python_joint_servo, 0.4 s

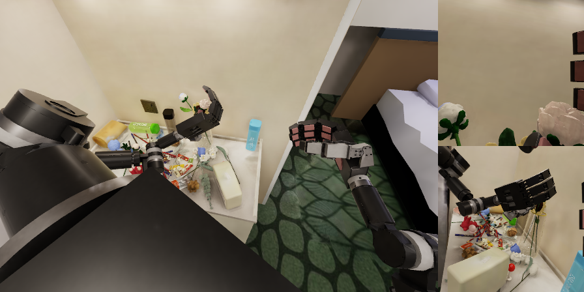R joints 134 -98 -114 -84 20 36 61, 545 75 414, 10 83 54, 54 41 -73, 83, tips -31 89 164, -3 175 199, -8 200 174, -6 219 146. L joints 59 39 147 87 136 -45 100, 594 533 325, 95 4 -30, -30 19 -93, 70, tips -24 -98 157, -14 -170 180, -21 -192 154, -21 -209 125. Torso joints 59. Base. Head 39 49. Camera 99 39 819, 52 41 -75, 63 -78 0
right.servo_j([2.331, -1.707, -1.988, -1.460, 0.346, 0.630, 1.060])
right.gripper.move(0.083)
right.move_thumb(-0.031, 0.089, 0.164)
right.move_index(-0.003, 0.175, 0.199)
right.move_middle(-0.008, 0.200, 0.174)
right.move_ring(-0.006, 0.219, 0.146)
left.servo_j([1.036, 0.676, 2.567, 1.522, 2.367, -0.779, 1.745])
left.gripper.move(0.070)
left.move_thumb(-0.024, -0.098, 0.157)
left.move_index(-0.014, -0.170, 0.180)
left.move_middle(-0.021, -0.192, 0.154)
left.move_ring(-0.021, -0.209, 0.125)
torso.move(0.059)
base.move(0.000, 0.000, 0.000)
head.move(0.679, 0.850)

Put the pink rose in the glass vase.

right.gripper.move(0.082)
right.move_thumb(-0.031, 0.088, 0.164)
right.move_index(-0.003, 0.175, 0.198)
right.move_middle(-0.009, 0.199, 0.174)
left.servo_j([1.090, 0.676, 2.534, 1.580, 2.360, -0.759, 1.798])
left.move_index(-0.013, -0.171, 0.180)
left.move_middle(-0.020, -0.193, 0.155)
left.move_ring(-0.020, -0.210, 0.126)
